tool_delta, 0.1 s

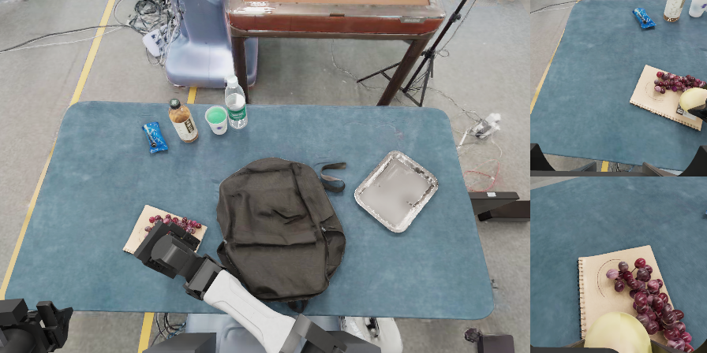R -250 809 113, -66 64 40, 51 -1 86, 63. L -424 641 -38, -10 69 72, 99 7 8, 50. Camera 878, 0 92 38, 100 0 0

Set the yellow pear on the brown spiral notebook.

R485495505502499500493 L500500500500500500499
